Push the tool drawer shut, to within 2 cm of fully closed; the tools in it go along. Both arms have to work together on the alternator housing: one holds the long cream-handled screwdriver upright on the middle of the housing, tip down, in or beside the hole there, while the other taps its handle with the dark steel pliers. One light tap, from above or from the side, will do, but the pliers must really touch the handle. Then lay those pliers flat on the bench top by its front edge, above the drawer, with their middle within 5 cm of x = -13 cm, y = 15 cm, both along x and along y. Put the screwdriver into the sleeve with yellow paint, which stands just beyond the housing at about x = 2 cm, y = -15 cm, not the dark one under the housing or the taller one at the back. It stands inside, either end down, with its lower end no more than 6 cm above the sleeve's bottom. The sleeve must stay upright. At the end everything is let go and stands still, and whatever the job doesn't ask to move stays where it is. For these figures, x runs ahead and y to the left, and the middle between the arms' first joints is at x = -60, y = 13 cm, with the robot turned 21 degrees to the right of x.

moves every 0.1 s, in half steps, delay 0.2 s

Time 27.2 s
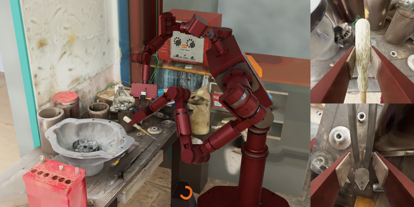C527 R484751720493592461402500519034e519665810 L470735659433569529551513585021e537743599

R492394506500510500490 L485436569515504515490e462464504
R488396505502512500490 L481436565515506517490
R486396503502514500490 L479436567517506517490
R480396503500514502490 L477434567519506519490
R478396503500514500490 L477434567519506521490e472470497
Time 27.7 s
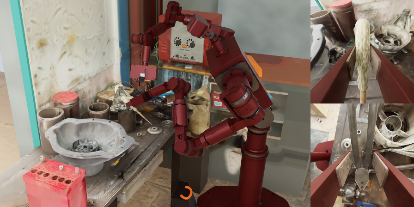C527 R482724722489592463404501529034e523650811 L466718677426554540552509585021e530735605

R474398503502516500490 L477436565519506521490e465464490
R470398501502518500490 L473434561517506521490
R468400500502518500490 L475434563519506521490
R468402500502518500490 L477436565521506521490
R468402500500518500490 L477440563519506519490e476468503
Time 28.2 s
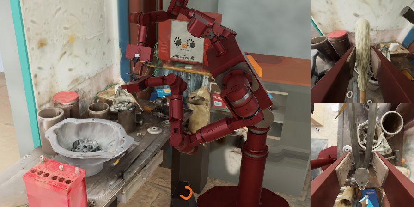C527 R474697723484593467410500544034e527637805 L459700695420531552556504583021e525729607

R468402502500518500490 L477442559517506519490e470460499
R480444499502510500490e512472461 L484464535517502525490
R496486496e507488486 L495490516519500527490
R500502500 L500504510519500527490e531544482
R498504500 L498506508519500529490e531538484
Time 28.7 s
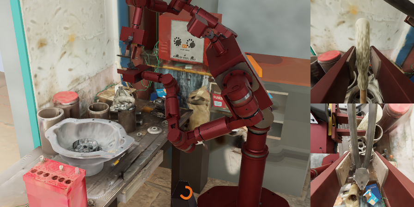C527 R467677723479593470417500556034e530628794 L455687709419504559559500581021e524727609

R498508500 L498508508517500529490
R496510500 L500512508515500525490
R496508500 L500510504511500517490
R498508500 L500510502504500510490e498500490
R498508500 L500510500502500506490e487492485
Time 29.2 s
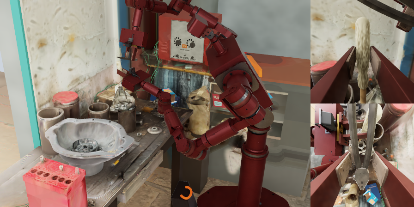C527 R467678723480593470417500555034e529629794 L454689710421475557559499581021e533737608

R496508500 L498508498500498506490
R496508500 L500506500502500506490
R498506502 L500506500
R498506500 L500506500502500504490
R498506500 L500506500e485488489
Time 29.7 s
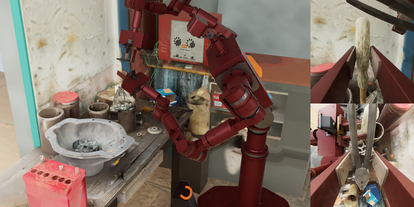C527 R466681723480593470417500555034e529630794 L454690711423468556559500581021e532737606

R498506500 L500506498500498504490e481486487
R498504500 L498502496502498504490
R498504500 L500502500
R498504500 L500504500500500504490
R498504500 L500504500
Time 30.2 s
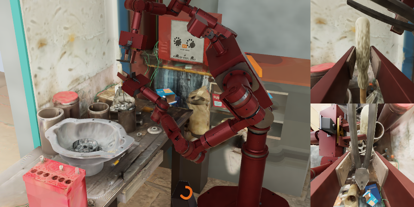C527 R465682723480593470417500555034e528630795 L454692711424466555559499581021e531736605

R498504500 L500504498502500504490
R498504500 L500504500e488490495
R500504500 L500504500e488488495
R500504500 L498504498502500502490
R498504500 L498504498502500504490
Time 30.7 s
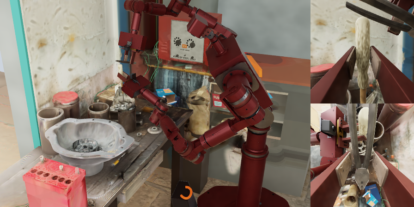C527 R465683723480593470417500555034e528631795 L455693711425463555559500581021e530735604

R498504500 L500504498
hold
hold
hold
hold
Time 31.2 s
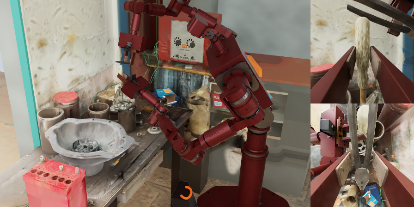C527 R465684723480593470417500555034e528631795 L455694711426461554559500581021e529734603

hold
R498500500 L498500502
R496500502 L496500502
R496502502 L496500502
R496502502 L496500502
R496502502 L496502502
R496500502 L496502504
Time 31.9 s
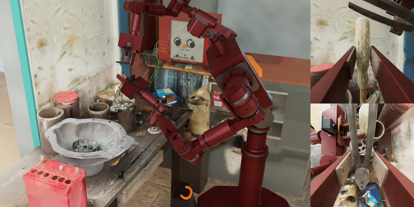C527 R465684723480593470416500555034e528632795 L454694711425461554559500581021e528734603

R496500502 L496500504
R496502504 L496500504e488486501
R496502502 L496500502e488486499
R498502502 L496500500
R498504500 L498504500
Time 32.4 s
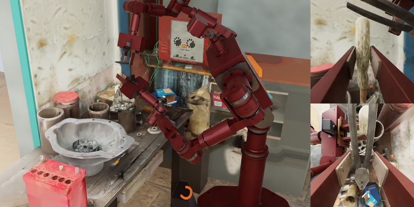C527 R464685724480593470416500555034e527632795 L453694712426461555559501581021e527732604

R498504500 L500504500
R500504500 L498504500
R500506500 L498504500
R498506500 L500504502
hold
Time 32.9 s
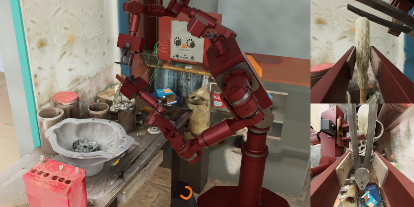C527 R463686724480593470417500555034e527632795 L453695712426461554559500581021e526732604

L500504500e492490498
L498504500e490490498
R500502500 L498502500
L500504500
L500506500
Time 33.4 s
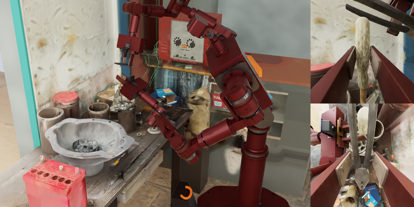C527 R463686724480593470417500555034e527633795 L453696712426461554559500581021e526731604

R500502502 L500504500
R500500500 L500500500
hold
hold
hold
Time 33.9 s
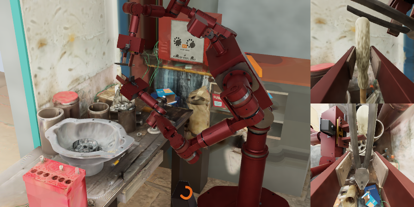C527 R463687725480593470416500555034e527633795 L453696712426460554559500581021e526731604

R500502500
R500504500
R500506500
R500506500
R500504500
R500504500
R500504500
R500506500
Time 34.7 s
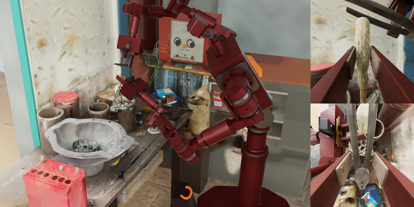C527 R463688724480593470416500555034e527633796 L453696712426460554559500581021e526731604

R500506500
R500504500
R500504502
R500506502
R500506500
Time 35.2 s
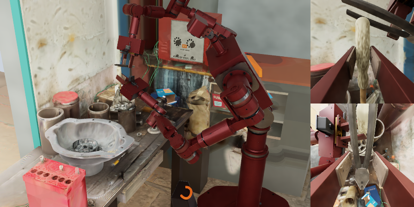C527 R463689724480593470416500555034e527634796 L453696712426460554559500581021e526731604

hold
R500504500
R500504500
R500500500
R500500500
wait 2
R504484506
R509468514
R528452543
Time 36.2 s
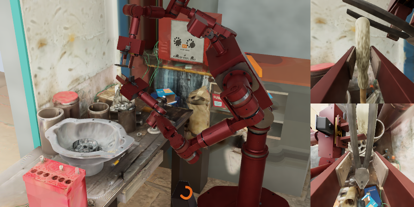C527 R463689724480593469417500555034e527633798 L453696712426460554559500581021e526731604

R545440568
R526460547
R507488512
hold
hold
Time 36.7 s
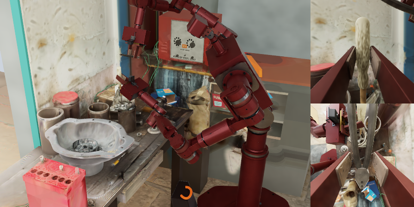C527 R469679736480593470417499556034e533629806 L453696712426460554559500581021e525730604

hold
R508502502 L496490498
R514504501 L492478496
R516506501 L490474496
R518506503 L492472498
R518506503498498500490 L492474498
R514504501 L492478498
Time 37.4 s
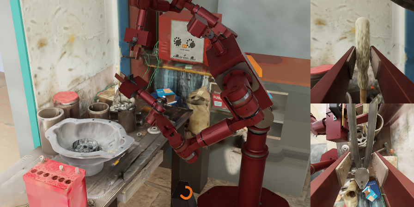C527 R472681735480593470417500555034e533629808 L451693712426461554559501581021e524729603

R514506501 L486480495e484480493
R520508501 L480482493e480476491
R522508501 L478482491498500498490
R520508501498500502490 L478482493
R516508499 L480484495
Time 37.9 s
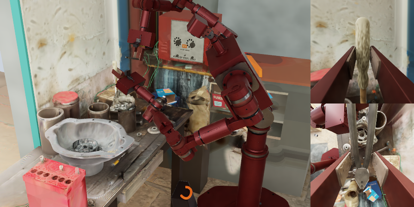C527 R477683735480593469416500554034e535628812 L447687710426461555559500581021e521725602

R518510499 L480490493500500498490
R522514497 L476498491498500496490
R524514497500498500490 L474500491
R522512497 L476498493
R520514495498498502490 L476500493498500498490
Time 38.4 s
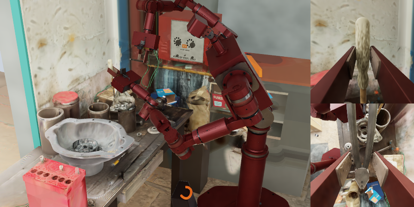C527 R482686735480593469416500554034e537628816 L442685709425464555559500581021e519722601

R520516493 L476500491498500496490
R520516491 L476500491e488480493
R518514491 L476500491498500498490e486478493
R518516491 L476502491496498498490
R516518489 L476502491498498496490
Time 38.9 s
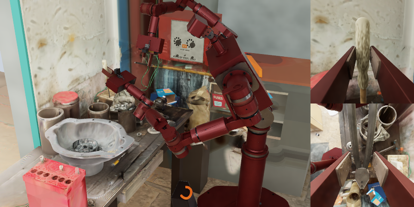C527 R488690733480592467415500553034e538628818 L435685707424466556559500580021e516719600

R515518487498498502490 L476502493
R515518487 L476502493498500498490
R513518485 L478508493496500498490
R511518483 L480514493498502496490
R509520484 L480516493498500496490
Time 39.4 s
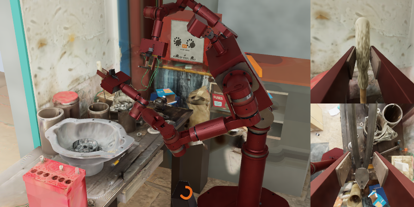C527 R492695730479592466415500553034e539628818 L429686705423470556559500581021e515716599

R509518484 L482514493498500496490
R509518484498498500490 L488518497
R507520482 L492524498498500498490
R505520482 L494526498496500498490
R505518482 L496524498496500496490
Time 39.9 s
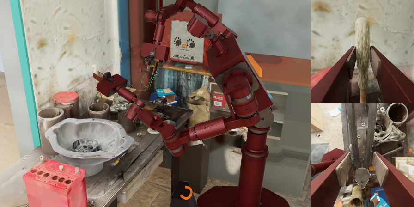C527 R494699726479591465415500553034e537629816 L424690703422473557559499581021e514715598

R505518482 L496524498
R505520480 L498526498500502496490
R503520478 L500528500
R503518480500498502490 L500526500498500498490
R503518480 L498526500
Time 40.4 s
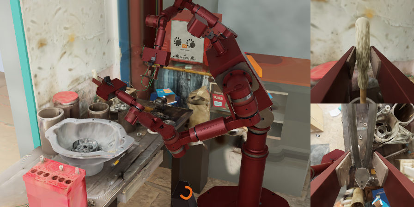C527 R495704721479591465415500553034e535629813 L423697703422476558560499580021e515716598

R503518480 L498526498498500496490e498496496
R503520480 L500524498e498496494
R501518482 L498522498498502498490
R501518480498498500490 L498514500494502492490
R503518478 L500504498489500486490
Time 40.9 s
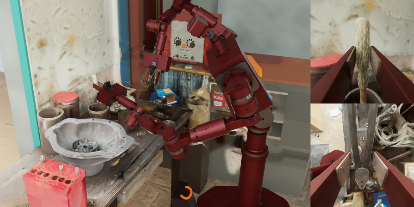C527 R496709715478591465415499552034e532630808 L423704703422479559560499580021e515716597

R503520480 L502498498491500484490
R503518482 L500500500491500484490
R503518480 L500500500491500484490
R503518478 L500498500491500484490
R501520478 L498498498489500484490
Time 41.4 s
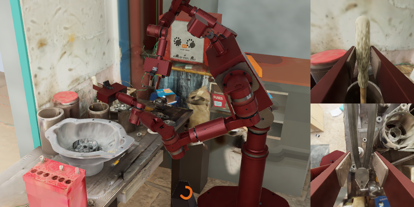C527 R497714710479591464414500551034e529632804 L423706703420494560560501580021e513713595

R501518482 L500498498491500486490
R503518482498498500490 L500498498491500486490
R503518480 L500498498489500484490
R501520478e495500476 L498496498489500484490
R501518480e497498476 L500496500491500486490
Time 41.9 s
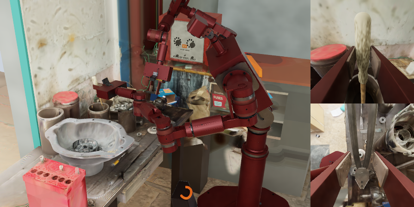C527 R498719705479591463414500550034e527634799 L423706703421511560560500580021e508700592

R503516480 L500496500491500486490
R503518480 L500498498489498486490
R503520478 L500496498489498484490
R503518480498500502490 L500496500489500486490
R501518480 L500496500489500486490
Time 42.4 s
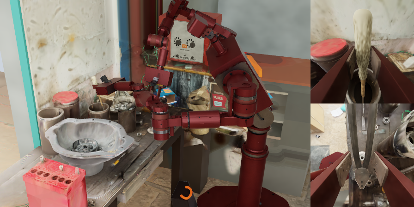C527 R498724700479591463414500550034e525635793 L423706702423527558560499580021e505684593

R501518480 L500498500489500486490
R505520480 L502496500489500486490e505444518
R503518480 L502496500489500486490
R503518480 L500498500489500486490
R503518480500498500490 L500498500489500486490
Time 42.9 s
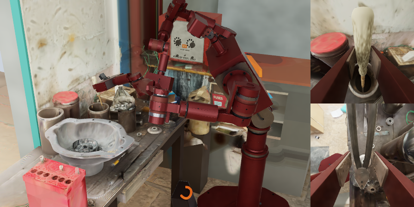C527 R499729694478590463414500550034e524637787 L424706702428543554560500580021e505668597

R503520480 L502496500489500484490
R503518480 L502496500489500486490
R501518480 L500496500491500486490
R501518480 L500500500491500484490
R501520478498498500490 L502500500489498484490
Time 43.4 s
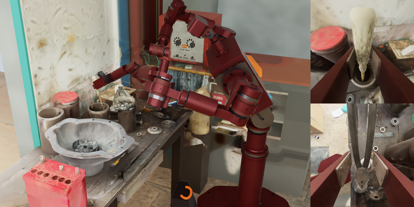C527 R499733689478590462413500550034e522639782 L424706702435557549561500580021e508655605

R501518480 L504500500489498484490
R501518480 L504500502489500484490
R501518478 L504500502489500484490
R499520478e489530484 L504504502489500484490
R499518480e489532488 L504504500491500486490
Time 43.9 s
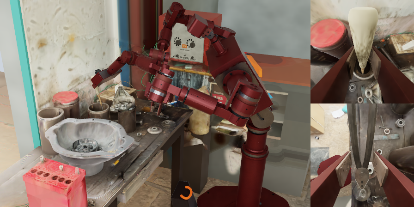C527 R499738684478590461413500549034e521643777 L423706701443570542560501580021e510655615

R499518480 L500506504498500494490
R499518478 L496508508
R497518478498498502490 L492510506504500502490
R497516480 L492510506506502504490
R497516480e491532488 L496516502504502500490
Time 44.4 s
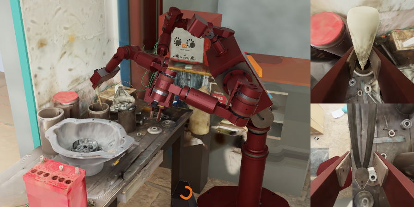C527 R499743678478590461413500549034e519650772 L423707702448576540560500580021e513660624

R497518478e491538486 L498524500502502498490
R497520478 L500528500504502498490
R495516480 L500526500
R493516480 L498526498502502498490
R493518478 L498528498502504496490
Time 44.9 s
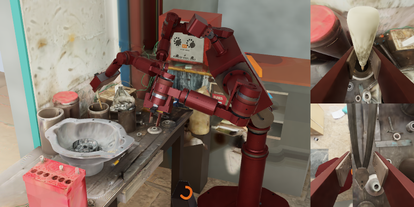C527 R497747673478589461413500549034e517657768 L423713703449574543562497578021e511663622

R495518478e495540488 L500530498504504496490
R495516480e494542490 L502528500
R493516480 L500528500502502498490
R489516479 L500528498502502496490
R489514479 L500530498504502496490
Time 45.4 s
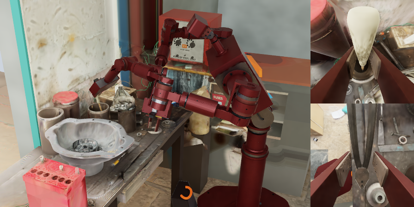C527 R496752667478589461413500548034e517665764 L423720703452575546564494577021e510667620

R491514480e499536488 L500526500
R491516480e500540490 L500526500502502498490
R491516478 L500526498502502496490
R491516478 L500528498502502496490
R491514480 L500526500504502498490
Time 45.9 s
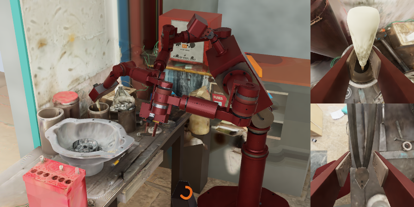C527 R493756662478589461412500548034e517672759 L422727702454575548565491575021e509672620

R491516480498498500490e503534488 L500522500
R491516480e505538488 L500516500
R491516482 L500514500
R493514484 L500514500
R498508490 L500508500
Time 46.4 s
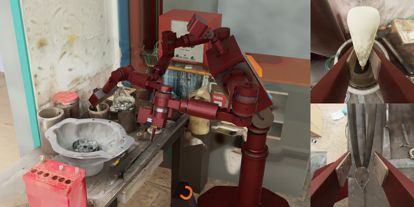C527 R490760657478589460412500548034e518679755 L423732702456574551566488574021e509676620

R498510494
R496514492e504530496
R498514492e506534494
R498512494
R498510494
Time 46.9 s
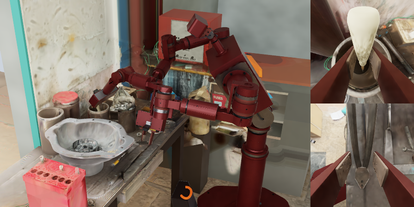C527 R489763654478589460412500547034e520684752 L423734702457574551566488574021e509677620

R498510496
R500510496
R500510498 Le502490506
R500510498 Le502490506
R500508498
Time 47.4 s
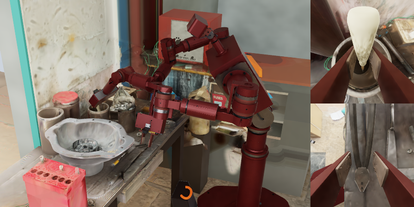C527 R488765653478589459412500547034e521688751 L423734702457574551566488574021e509677620

R498508498
R500506498
R500506500
R500506500
R500506498
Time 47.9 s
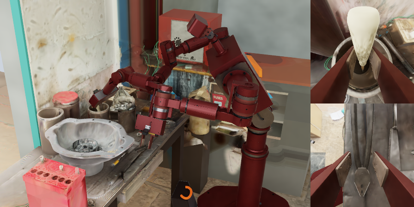C527 R488767652478589459412500547034e522691751 L423734702456574550566488574021e509676620

R500506498
R500506500
R500506500
R500504500
R500504498
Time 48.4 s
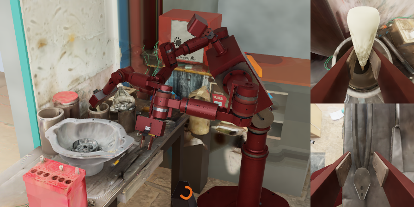C527 R487768652478589459412500547034e522694750 L423734702456574550566488574021e509676620

R500506498e506520500
R500506500
R500506500
hold
hold
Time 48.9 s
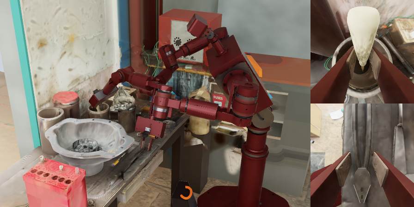C527 R488769651478589459412500547034e523696750 L423734702456574551566488574021e509676620

hold
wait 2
R500500500500500500520
R500500500500500500520
R500500500500500500512 L500500500500500500520
L500498500500500500520
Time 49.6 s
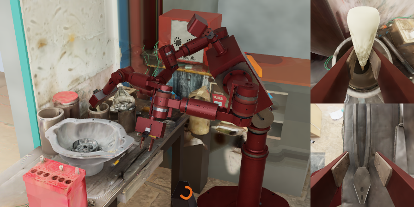C527 R488770651478589459412500547047e523696750 L423734702456574551566488574021e509676620

L500498500500500500510
hold
R500488504e500510506
R502476506e496506510
R504472508
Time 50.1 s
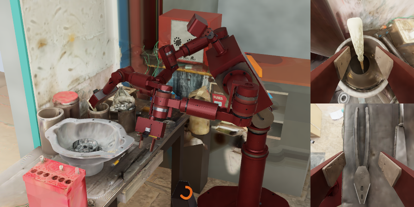C527 R488769651478589459412500547054e523696750 L422733702456574551566488574040e509675619

R502480506
R509458520 L512478489
R520432533 L521454475
R520426543 L526426457
R522428547 L536412450
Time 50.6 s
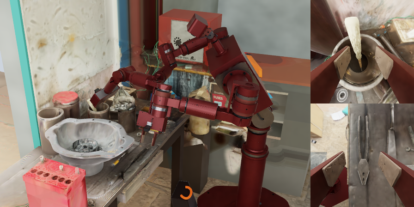C527 R490761655478589459412500547054e521694754 L425731701457575551566487574040e508672615

R518442539 L530418457
R511454529 L522436465
R505478516 L511468481
R500494506 L502490494
hold
